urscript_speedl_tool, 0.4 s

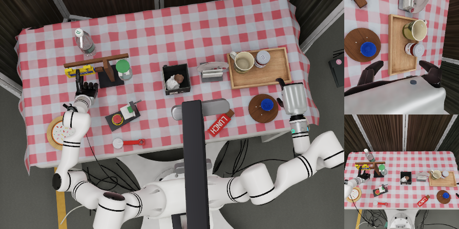R 404 1591 368, -27 83 48, -14 -53 84, 69, tips 3 57 131, 4 143 138, -8 89 82, -26 88 79, -46 93 78. L -364 1648 448, -18 -7 98, -2 100 7, 75, tips -4 50 133, -3 141 141, 9 85 83, 27 86 78, 45 93 75. Camera 1814, 0 99 17, 100 0 0

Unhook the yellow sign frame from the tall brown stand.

speedl(in_tool([0.000, 0.000, 0.000, 0.00, 0.00, 0.00]), a=5) # right
rq_move(70) # right
set_thumb([0.000, 0.000, 0.000]) # right
set_index([0.000, 0.000, 0.000]) # right
set_middle([0.000, 0.000, 0.000]) # right
set_ring([0.000, 0.000, 0.000]) # right
set_little([0.000, 0.000, 0.000]) # right
speedl(in_tool([-0.001, 0.000, 0.001, 0.01, 0.00, -0.01]), a=5) # left
rq_move(159) # left
set_thumb([0.000, 0.012, 0.000]) # left
set_index([0.001, -0.012, 0.000]) # left
set_middle([0.000, 0.000, 0.000]) # left
set_ring([0.000, 0.000, 0.000]) # left
set_little([0.000, 0.000, 0.000]) # left
